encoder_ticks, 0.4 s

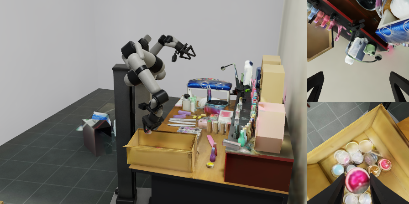R joints -32 128 -60 -114 -39 -74 -21, 104 -409 160, -36 34 -87, 67 74 1, 34. L joints 43 70 127 -142 28 -36 -89, 322 253 409, 79 2 -61, -33 85 -41, 89. Torso joints 640. Base. Camera 301 -1975 890, -10 93 -34, 99 11 0
1687,3509,1364,752,1603,1208,1803,34,2533,2847,3493,434,2372,1641,1033,89,640,0,0,2048

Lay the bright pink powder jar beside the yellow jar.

1826,3560,1490,787,1879,1256,1701,28,2533,2847,3493,434,2372,1641,1033,89,640,0,0,2048
